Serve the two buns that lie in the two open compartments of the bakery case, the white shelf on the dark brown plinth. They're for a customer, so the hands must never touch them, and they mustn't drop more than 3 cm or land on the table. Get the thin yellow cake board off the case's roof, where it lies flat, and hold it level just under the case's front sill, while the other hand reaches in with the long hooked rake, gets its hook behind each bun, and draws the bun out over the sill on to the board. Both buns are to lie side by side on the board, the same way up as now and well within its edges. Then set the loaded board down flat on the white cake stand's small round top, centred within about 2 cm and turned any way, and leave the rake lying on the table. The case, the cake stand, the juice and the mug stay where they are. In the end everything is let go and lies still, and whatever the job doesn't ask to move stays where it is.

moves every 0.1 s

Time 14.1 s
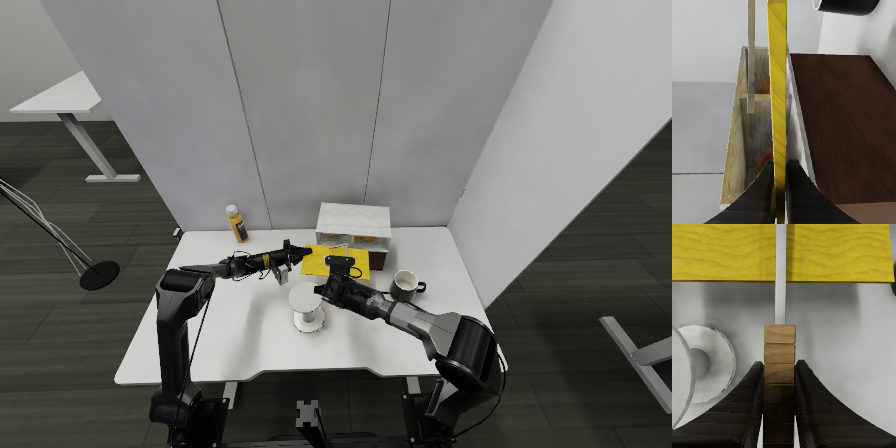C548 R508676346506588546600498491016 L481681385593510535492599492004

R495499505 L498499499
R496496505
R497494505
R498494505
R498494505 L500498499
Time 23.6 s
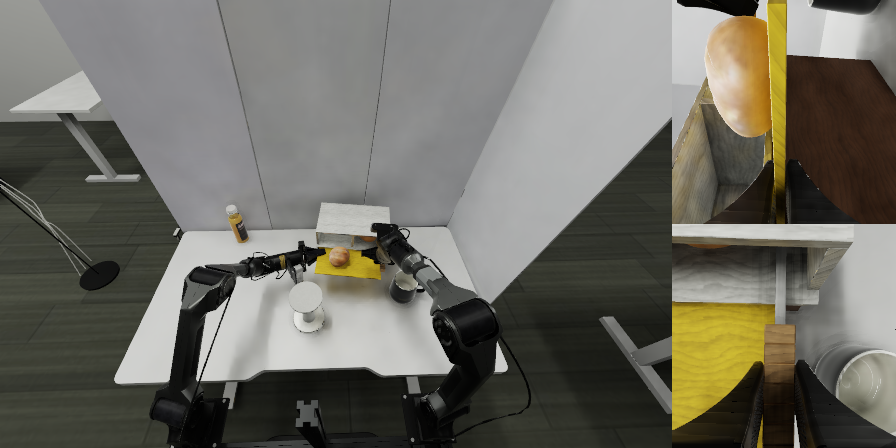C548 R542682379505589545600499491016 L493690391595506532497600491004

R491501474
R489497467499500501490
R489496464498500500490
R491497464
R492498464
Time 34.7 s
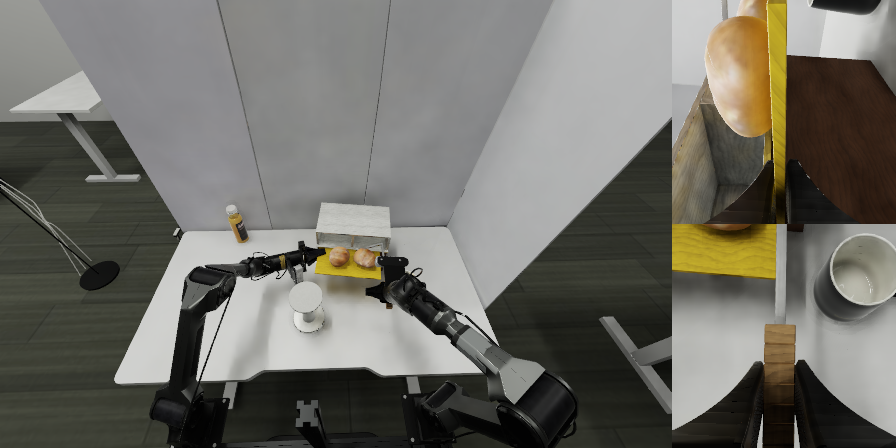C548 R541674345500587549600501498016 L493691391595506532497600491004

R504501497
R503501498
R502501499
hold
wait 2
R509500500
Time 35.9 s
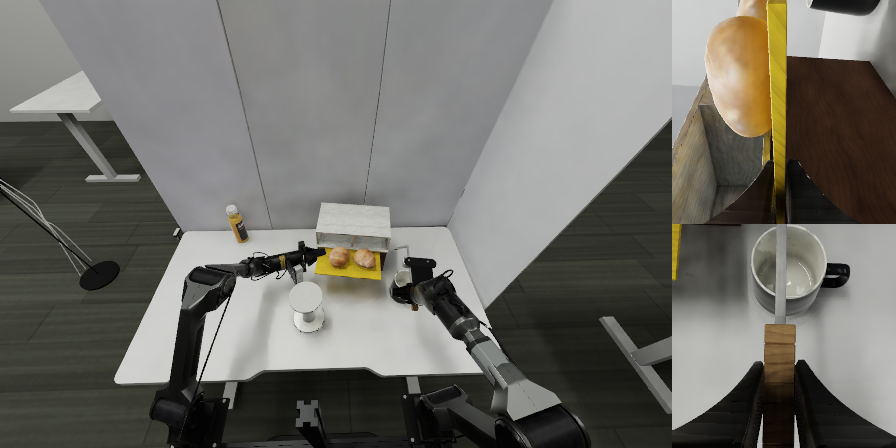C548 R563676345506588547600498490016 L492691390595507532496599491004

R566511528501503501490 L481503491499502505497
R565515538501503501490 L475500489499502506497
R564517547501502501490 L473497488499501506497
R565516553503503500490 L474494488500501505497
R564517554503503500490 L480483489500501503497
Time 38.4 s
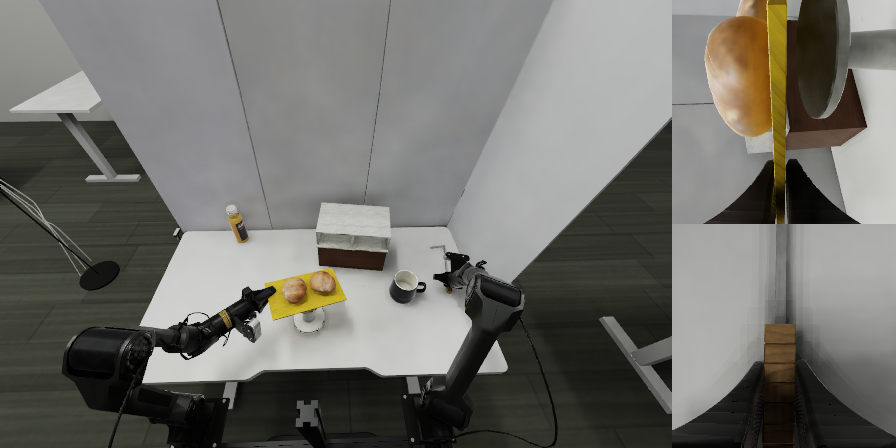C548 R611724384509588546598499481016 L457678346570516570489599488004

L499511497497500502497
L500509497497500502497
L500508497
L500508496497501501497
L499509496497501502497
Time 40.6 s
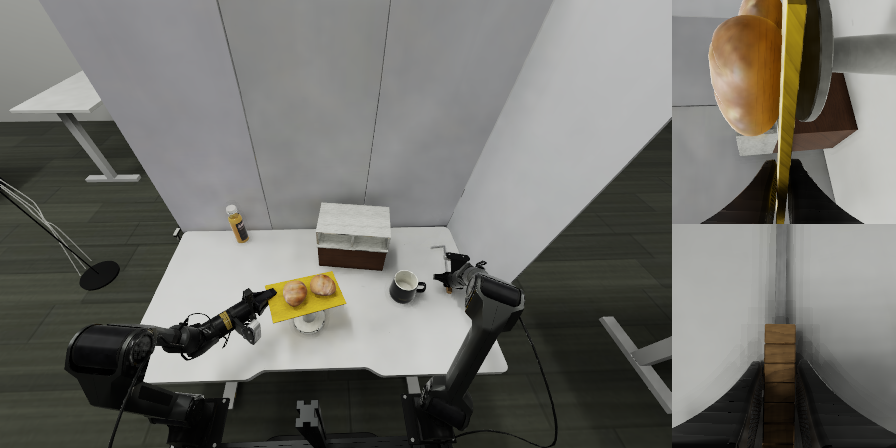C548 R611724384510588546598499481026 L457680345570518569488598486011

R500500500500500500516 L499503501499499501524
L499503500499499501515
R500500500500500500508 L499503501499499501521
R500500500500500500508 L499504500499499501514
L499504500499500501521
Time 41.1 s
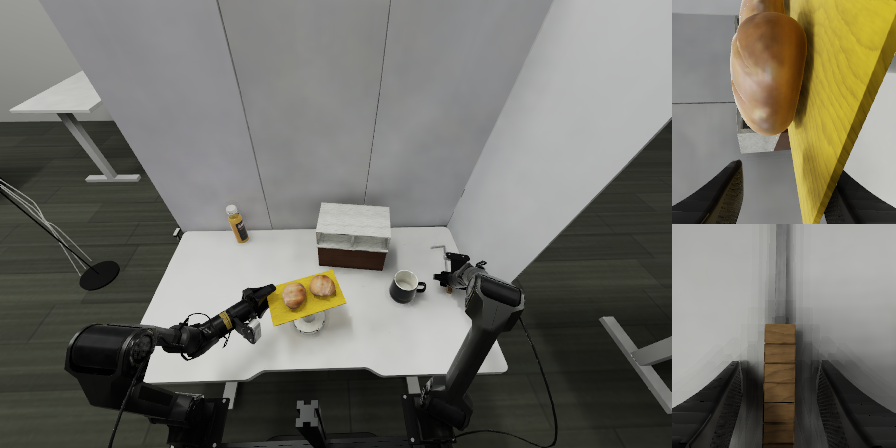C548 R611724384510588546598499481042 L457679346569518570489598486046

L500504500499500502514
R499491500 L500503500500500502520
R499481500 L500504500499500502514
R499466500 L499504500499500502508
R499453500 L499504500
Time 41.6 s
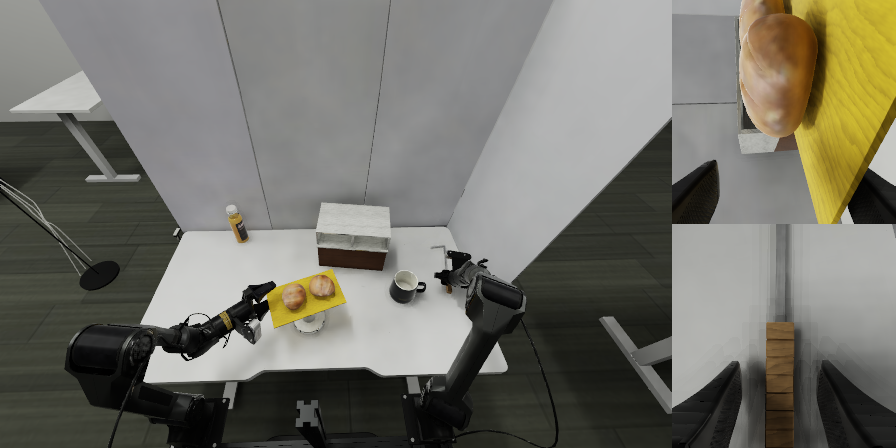C548 R611719383509589545598500480042 L457679346570517570489598487070

R499453501 L495504498
R500458501 L491504496498500503500
R499473501 L485504491497500504500
R499484501 L480504486495500505500
R499491501 L476506484494500506500
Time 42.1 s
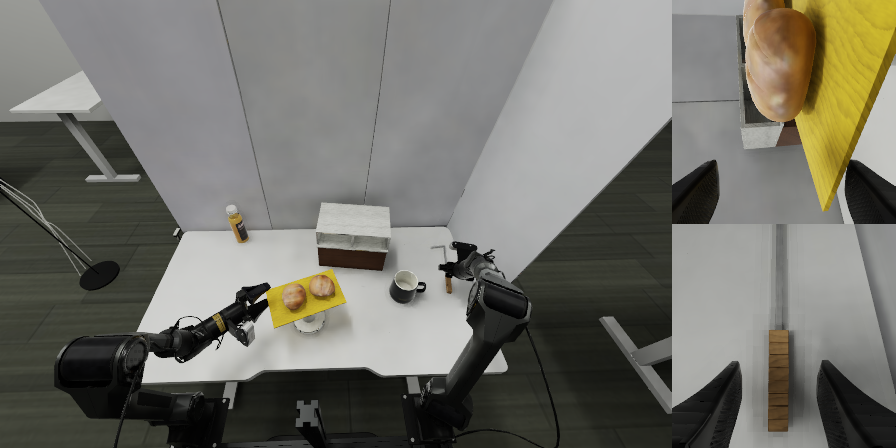C548 R612708383509589545598500480042 L452678343570518570487598487070

R500493501 L474509483492500506500
R500493502 L479510485493500506500
R500493502 L483510488493500506500
R500495502 L490509493495499505500
R500498501 L493508496496499504500
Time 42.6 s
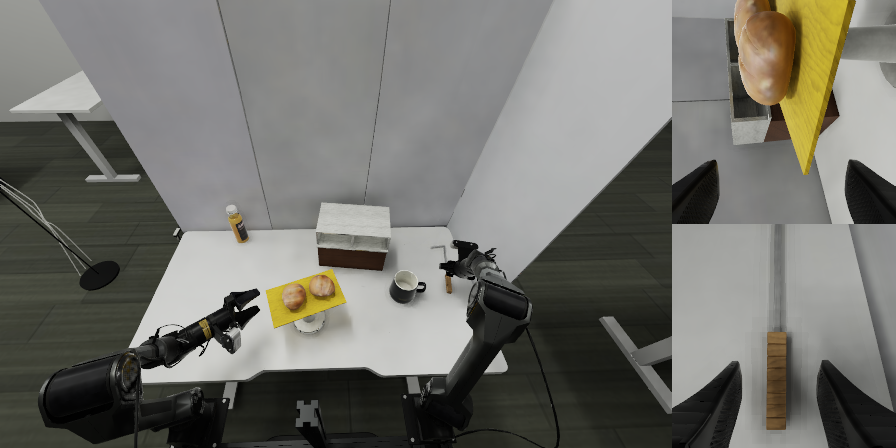C548 R612707384510588546598499480042 L446678338570524567484597483070

L495508499497498503500
L495508500497498503500
L495507500497498503500
L495507501497498503500
L496506500498498502500
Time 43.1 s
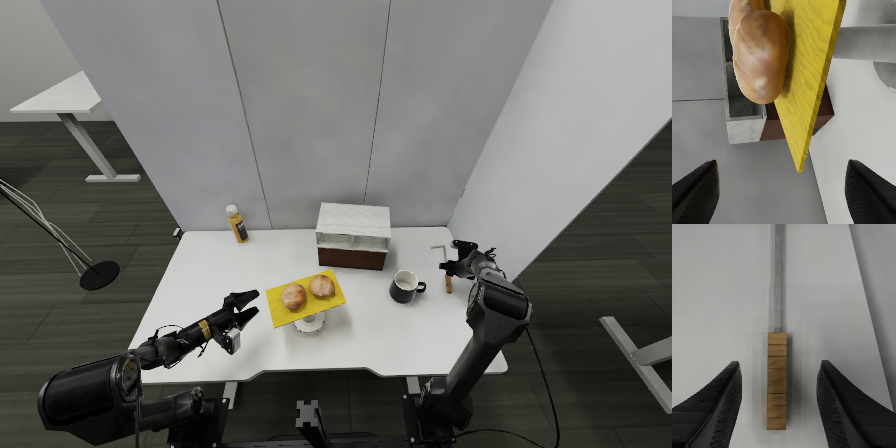C548 R612707384510588546598499480042 L445679338569526568483597481070

L498504500
L499502500
hold
hold
hold
hold
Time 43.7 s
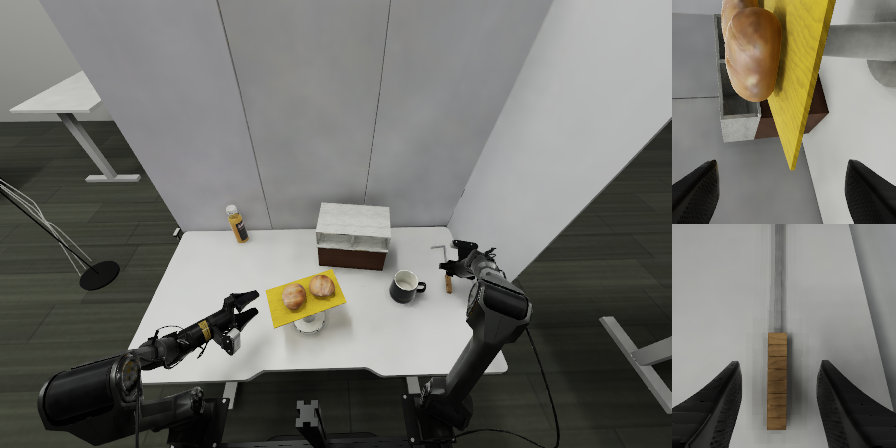C548 R612707384510588546598499480042 L445680338568527568482596480070

hold
hold
hold
hold
hold
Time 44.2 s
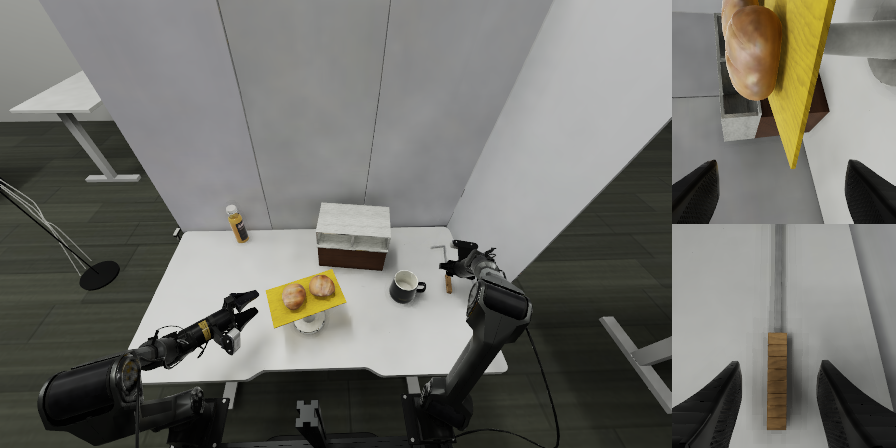C548 R612707384510588546598499480042 L445680338568527568482596480070

hold
hold
hold
hold
hold
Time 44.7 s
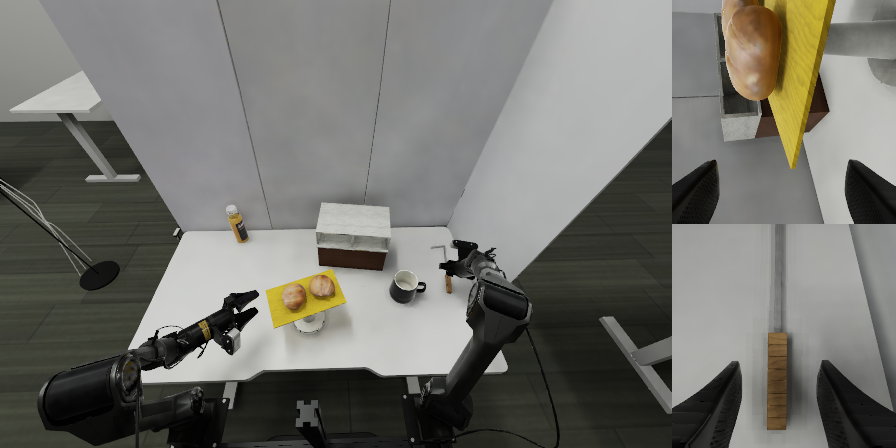C548 R612707384510588546598499480042 L445680338568527568482596480070

done
